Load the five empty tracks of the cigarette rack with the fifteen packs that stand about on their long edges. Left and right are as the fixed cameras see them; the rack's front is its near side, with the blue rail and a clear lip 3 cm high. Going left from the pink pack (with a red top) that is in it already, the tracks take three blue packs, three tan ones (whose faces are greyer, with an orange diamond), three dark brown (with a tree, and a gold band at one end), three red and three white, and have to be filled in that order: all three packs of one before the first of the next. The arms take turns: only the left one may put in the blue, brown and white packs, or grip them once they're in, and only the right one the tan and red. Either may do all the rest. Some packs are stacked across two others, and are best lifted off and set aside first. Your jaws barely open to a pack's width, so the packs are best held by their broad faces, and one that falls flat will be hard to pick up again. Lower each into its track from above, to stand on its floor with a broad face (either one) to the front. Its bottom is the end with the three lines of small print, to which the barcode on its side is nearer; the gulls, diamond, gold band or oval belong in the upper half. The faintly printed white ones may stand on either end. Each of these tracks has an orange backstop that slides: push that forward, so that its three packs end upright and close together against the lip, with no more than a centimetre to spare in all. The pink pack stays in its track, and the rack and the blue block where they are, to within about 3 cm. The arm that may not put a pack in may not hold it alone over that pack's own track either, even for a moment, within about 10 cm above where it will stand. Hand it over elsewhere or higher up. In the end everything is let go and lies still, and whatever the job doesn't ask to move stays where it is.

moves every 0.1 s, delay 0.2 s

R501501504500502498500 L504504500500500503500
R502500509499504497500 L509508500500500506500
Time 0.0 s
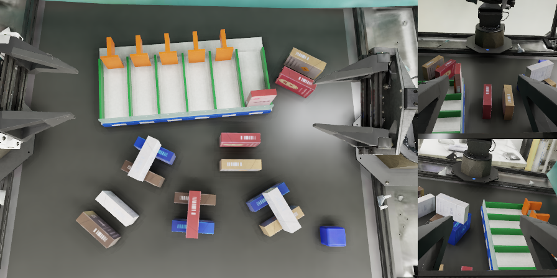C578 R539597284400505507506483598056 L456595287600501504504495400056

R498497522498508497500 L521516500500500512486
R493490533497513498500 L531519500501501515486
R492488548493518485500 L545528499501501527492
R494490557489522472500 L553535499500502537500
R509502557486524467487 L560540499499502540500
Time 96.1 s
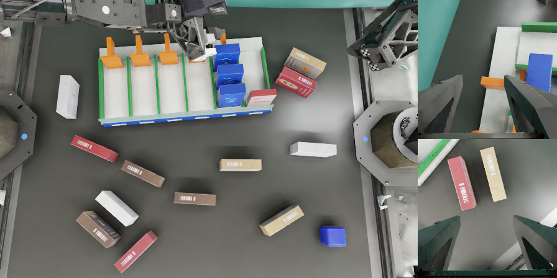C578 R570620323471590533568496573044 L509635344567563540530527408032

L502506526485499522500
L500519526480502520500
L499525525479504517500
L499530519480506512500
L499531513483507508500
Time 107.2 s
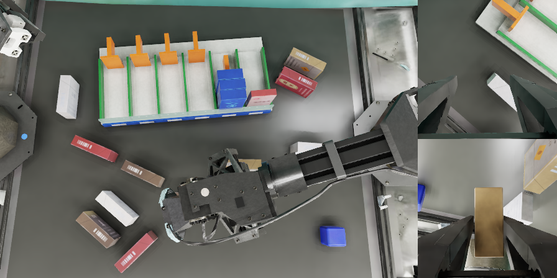C578 R525642255548587510468507594019 L422620326532589533569501428042

R461466557494511534490
R460467559497510534490
R459470560500509533490
R459472559502508532490
R464479551503506528490
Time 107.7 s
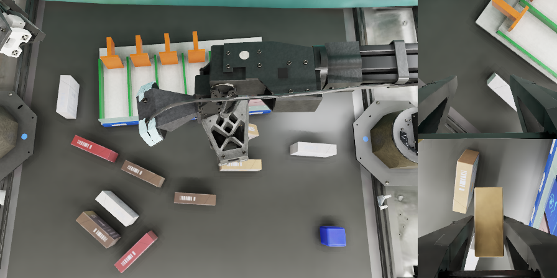C578 R507629281502600495481506598019 L422620326532589533569501428042

R468484545504505525490
R477497530503503517490
R485507518502502511490
R492511506501500506490
R495511501501500504490
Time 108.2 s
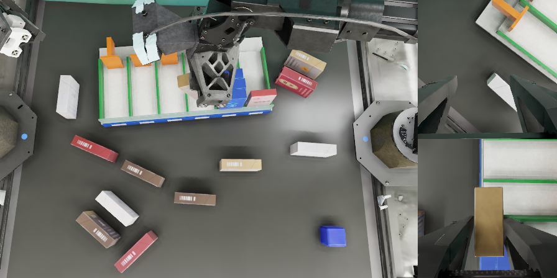C578 R493624301469595499489497599019 L422620326532589533569501428042

R496507499
R496502499
R496499499
R497499498
R497499498
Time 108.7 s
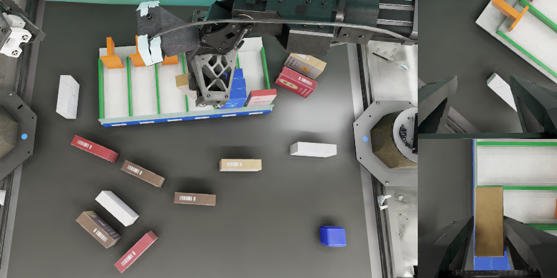C578 R492628303466594500490496599019 L422620326532589533569501428042

R497499499
R498499500
hold
hold
R499508500499500501490
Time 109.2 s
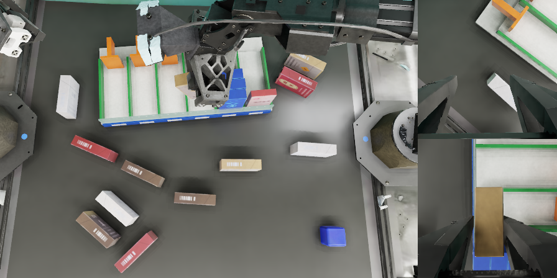C578 R492628303465594501490496599019 L422620326532589533569501428042

R498517501
R502526502
R506531502
R506529502
R504525503
R502521502
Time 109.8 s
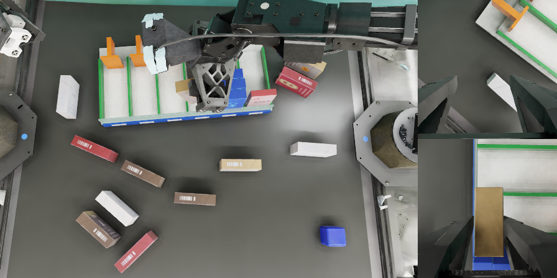C578 R492634302463593500489496599019 L422620326532589533569501428042

R502519500
R500517498
R498515497
R497515497
R496513496
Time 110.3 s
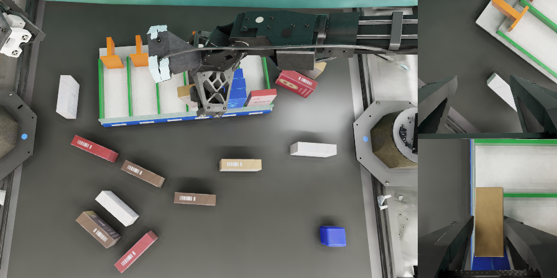C578 R492641302463593500489496599019 L422620326532589533569501428042

R498512496499501501490
R500510497499501503490
R506509498498501509490
R510505498498500515490
R512501501498501519490
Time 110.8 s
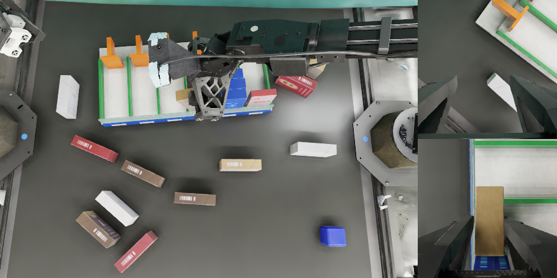C578 R491646302461592500490496599019 L422620326532589533569501428042

R514503501497502520490
R511502502497503513490
R507502502497504505490
R504502502498503501490
R503501501
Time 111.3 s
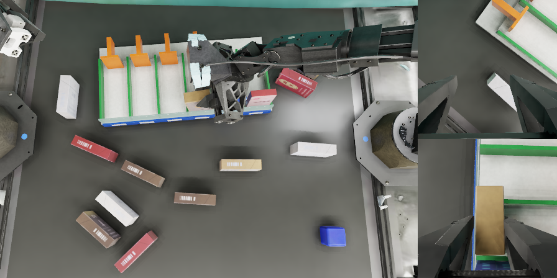C578 R494647301440580497490496599019 L422620326532589533569501428042

R503501501
R503501500
R502500501
R502501501
hold
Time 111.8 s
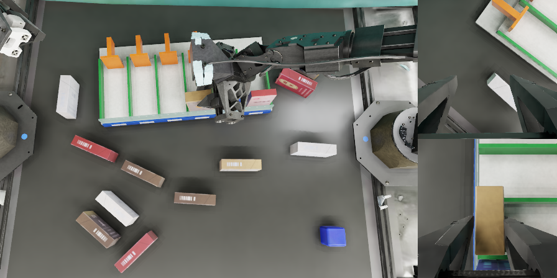C578 R495647301439579497491497600019 L422620326532589533569501428042

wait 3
R500500501500500499515
R500500501500500499515
R500500500500500500511
R498499499
hold
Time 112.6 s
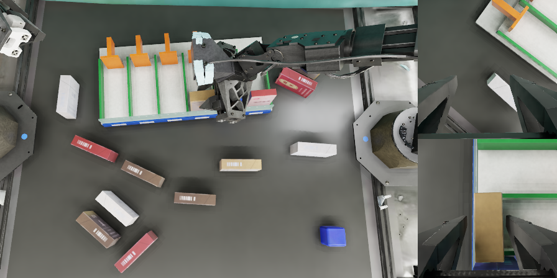C578 R496647302440580497491497600032 L422620326532589533569501428042

hold
hold
R500495499
R501489499
R504478500
R504468500
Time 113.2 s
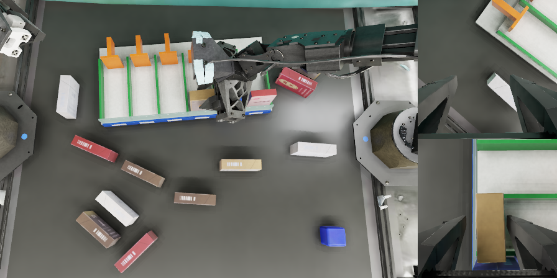C578 R496647302440580497492497600033 L422620326532589533569501428042

R510468494500501503500
R515473488499502504500
R528485474497504507500
R537496463495506508500
R545507451495506510510
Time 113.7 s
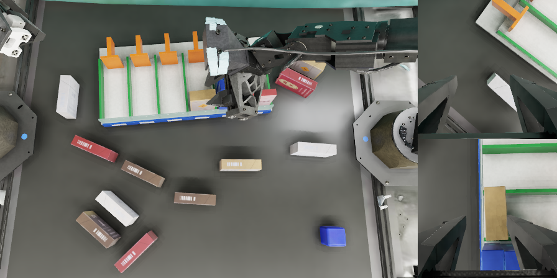C578 R501636300437578498494498600033 L422620326532589533569501428042

R550515445496506510510
R550523445499504509506
R548528448502502508500
R540532458504500504500
R532534467505498501500
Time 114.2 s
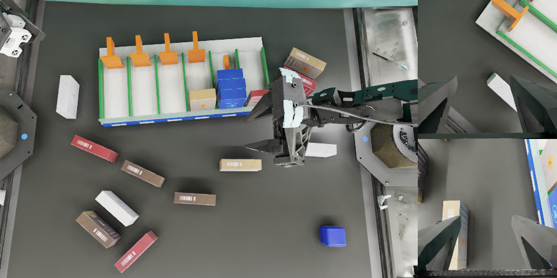C578 R518638281427568500502503600042 L422620326532589533569501428042

R519532481505499499500
R509529490505500498500
R504522497504500498500
R503517499502499497500
R503512499501499498500
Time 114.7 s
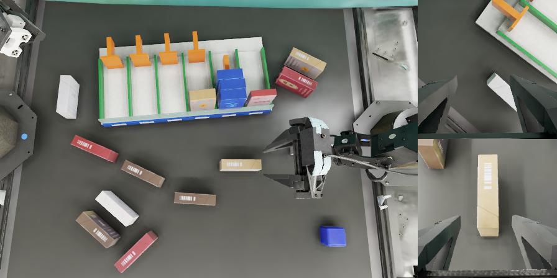C578 R530649268423564504503497600043 L422620326532589533569501428042

R503509500
R503508501502499498500
R503508501502499497500
R503508500502499497500
R503508500
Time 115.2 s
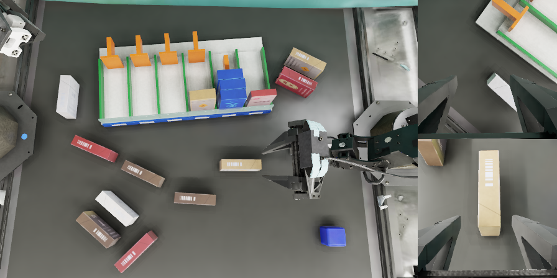C578 R530651268423564504503497600043 L422620326532589533569501428042

R502505500
R502503500
R501503500
R501502500
hold
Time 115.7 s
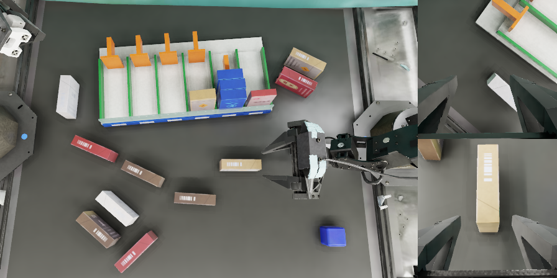C578 R530652268425566504502496600043 L422620326532589533569501428042

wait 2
R496507499
R492514499
R489522500
R488525499
R488519500
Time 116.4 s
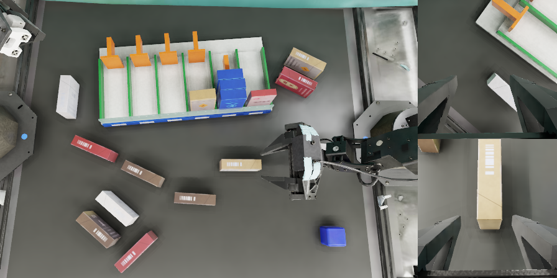C578 R530657268426567504502495600043 L422620326532589533569501428042

R489512500500499503500
R492504501
R493499500
R494497500
R494496500
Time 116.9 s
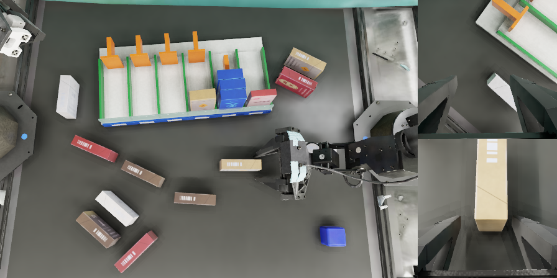C578 R528665268426567504500494600043 L422620326532589533569501428042

R495496500
R495495500
R496496501
R497497501
R498498501
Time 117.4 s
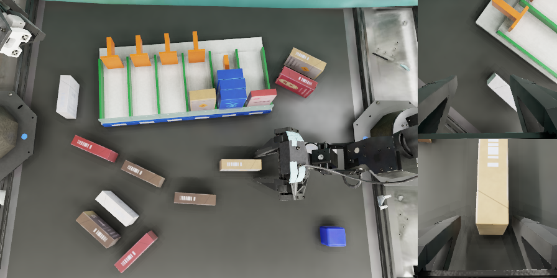C578 R527665267425567504500495600043 L422620326532589533569501428042

R499498500
hold
hold
R500499500500500500468
R500499500500500500468
R500500500500500500480
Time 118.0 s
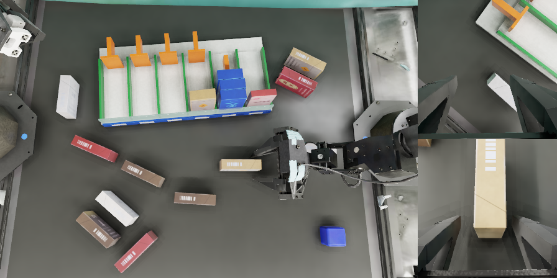C578 R527664268425566504501495600037 L422620326532589533569501428042

R500501500500500500492
R500501500500500500492
R500500500500500500492
R500496500
R500491500
R500481500
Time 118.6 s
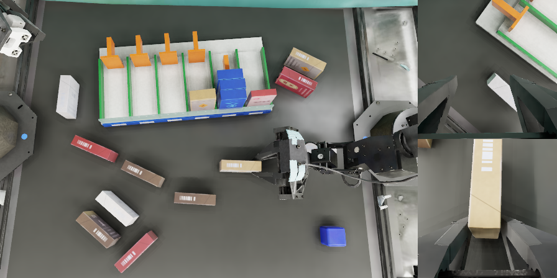C578 R527664268425566504501495600019 L422620326532589533569501428042

R500472499
R499470500498501500490
R499472500496502500490
R495469505485509500490
R491465511476516501490
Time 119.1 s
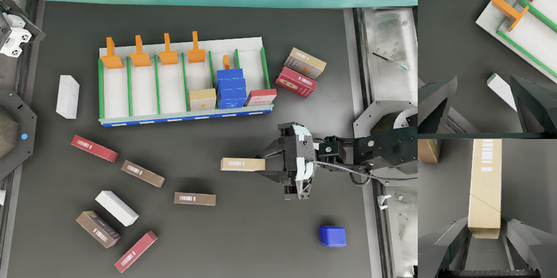C578 R527656268425566504501495600019 L422620326532589533569501428042

R487463517471522503490
R484464519470524504490
R483467519467524499490
R482468520463523494490
R482469521463523494490
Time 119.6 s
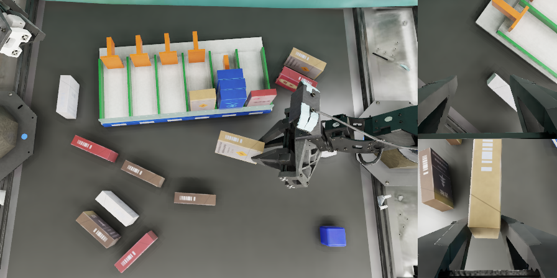C578 R522640274424565500529534590019 L422620326532589533569501428042

R482471522466524495490
R481473521468523494490
R480474522469523493490
R479478523470524491490
R479480523470524489490
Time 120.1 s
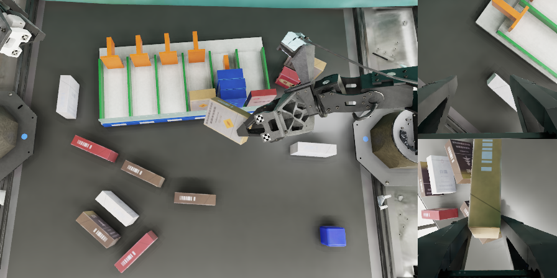C578 R515628283429569492562568540019 L422620326532589533569501428042

R479482524472524488490
R479483525473525487490
R479486524475526486490
R479487524476526485490
R479490524478527485490
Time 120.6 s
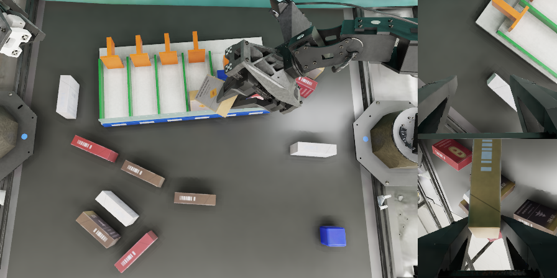C578 R507621293437577486577559477019 L422620326532589533569501428042

R480492525479529484490
R480495525481530484490
R480497525482531484490
R481500525485533485490
R482502525486534485490
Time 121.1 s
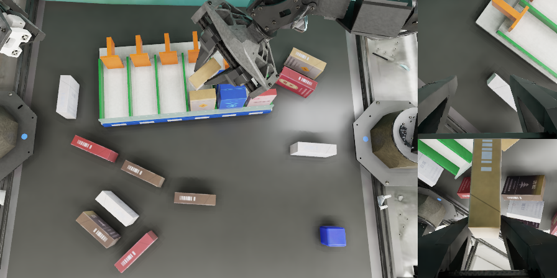C578 R499618303451585484564523426019 L422620326532589533569501428042

R483506521489530487490
R486509519491527488490
R490514514495519492490
R494518509497512495490
R497516505499506498490
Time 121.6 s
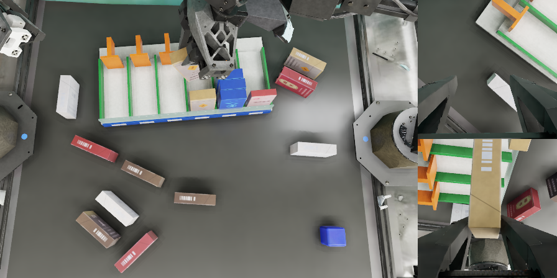C578 R492622311463592488522496403019 L422620326532589533569501428042

R499513502
R501509501
R502505500
R502502500
R502502500
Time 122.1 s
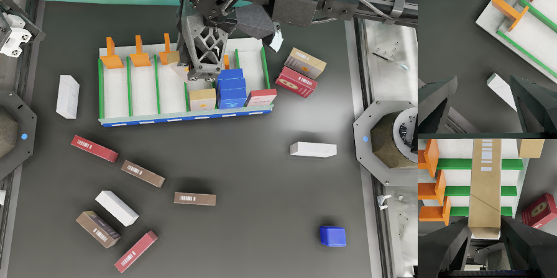C578 R490627313464593490515495401019 L422620326532589533569501428042

R502502500
R502501500
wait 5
R505510502503501502490
R509520505505502504490
R509523504504501504490
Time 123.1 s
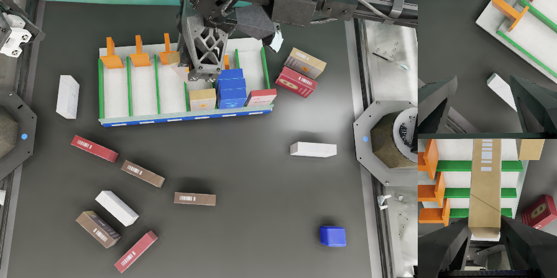C578 R491629313465593490514495401019 L422620326532589533569502428042

R507520502503500503490
R504516501
R502513501
R500510500
R499510500
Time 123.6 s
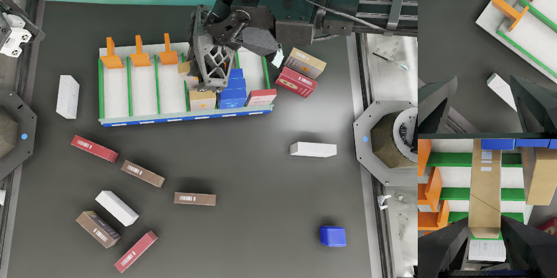C578 R495640314464593494512498401019 L422620326532589533569502428042

R497510500
R495511500
R493510499
R493509498
R494507498500499503490
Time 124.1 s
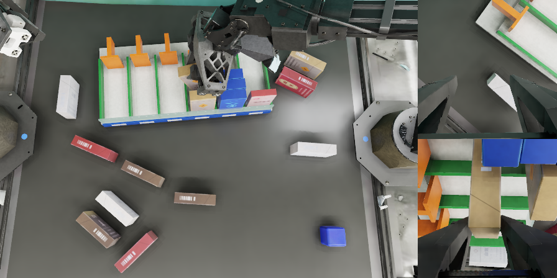C578 R494645314463593495512499401019 L422620326532589533569502428042

R496505498500499505490
R503505499499499510490
R509503500499500515490
R512502501498501519490
R514503501498501521490
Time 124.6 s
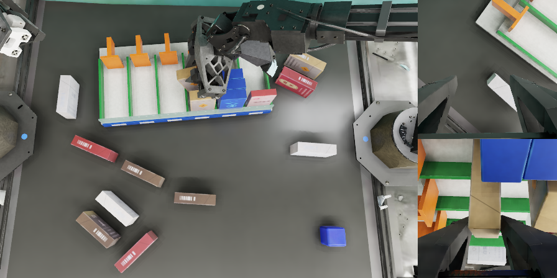C578 R493648314458590494513499401019 L422620326532589533569502428042

R510502501498502514490
R505502500498504506490
hold
hold
hold
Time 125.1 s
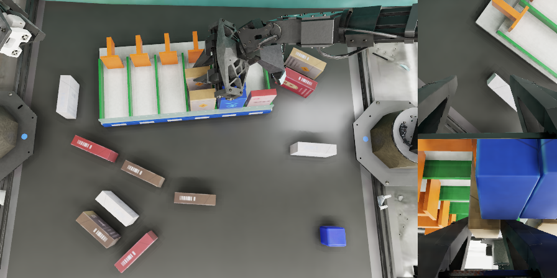C578 R497648315438578492512499401019 L422620326532589533569502428042

hold
R500500499501499500515
R500500499501499500515
R500500499500499500511
hold
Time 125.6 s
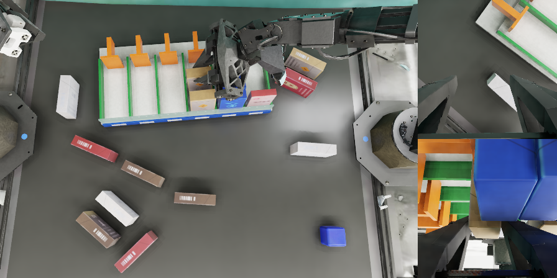C578 R497649315438578492512500401027 L422620326532589533569502428042

hold
hold
hold
R500494500
R501489500
R504476501
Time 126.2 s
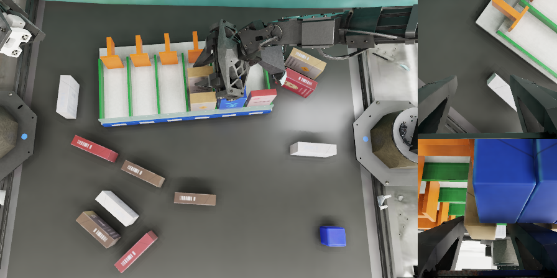C578 R497649314438578492513500401033 L422620326532589533569502428042

R506464501
R519463506500503497500
R531469510499505494500
R550480517497509488500
R565491520496512483500
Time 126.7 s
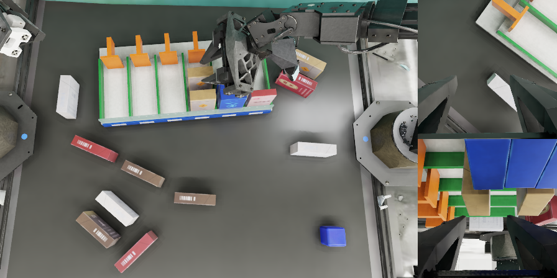C578 R502640314441580491511497401033 L422620326532589533569502428042

R576502521496515479510
R578507520496516478510
R578513521496518477506
R578517521495520476500
R574522520495521476500
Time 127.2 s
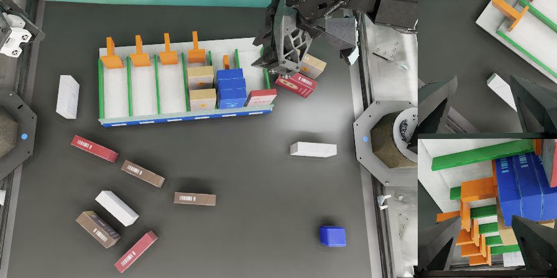C578 R531637322463593496489491401042 L422620326532589533569502428042

R570525518495521477500
R556528514495516481500
R543530510496513485500
R525527505497508490500
R512522501498504495500
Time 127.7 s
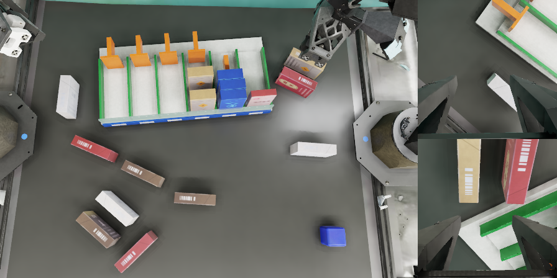C578 R560646330492600496459493409043 L422620326532589533569502428042

R505514500498501497500
R504509499
R504506500
R504505500
R503505500
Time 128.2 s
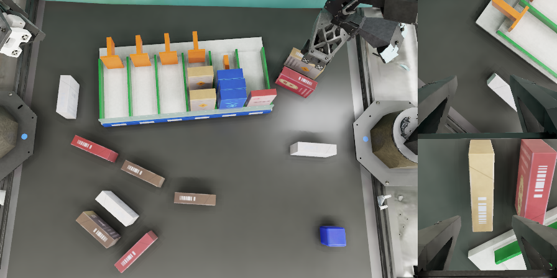C578 R564651330497600495455494411043 L422620326532589533569502428042

R503504500
R503503499
R502501500
R501501500
R501501499
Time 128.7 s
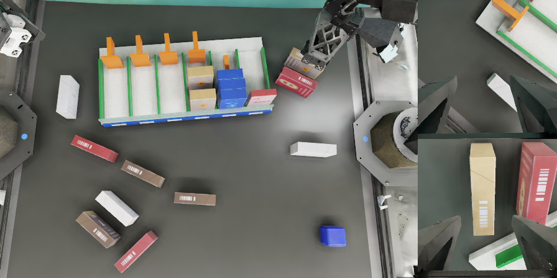C578 R564652330498600494455494411043 L422620326532589533569502428042

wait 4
R501509502
R502518504501499500500
R502526504
R501529503
R500524501
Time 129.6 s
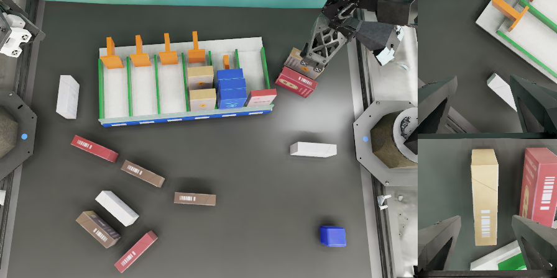C578 R565656331499600494454494411043 L422620326532589533569502428042

R500518500
R500510501
R500505501
R500501500
hold
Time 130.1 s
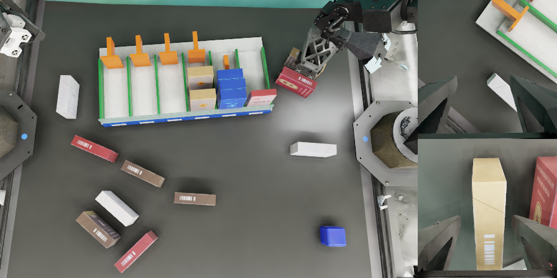C578 R565664331499600494454494411043 L422620326532589533569501428042

hold
hold
hold
R499500500500500501468
R500500500500500501468
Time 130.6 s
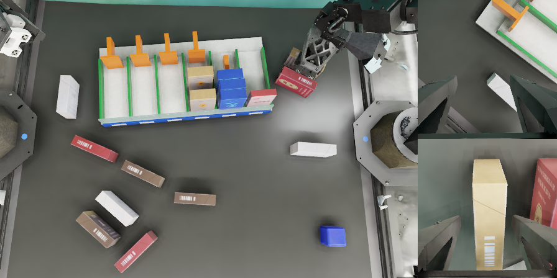C578 R565665331499600494455494411043 L422620326532589533569501428042

R500499501500500501480
R500500500500500500492
R500500500500500500492
R500499500500500500492
R499493500
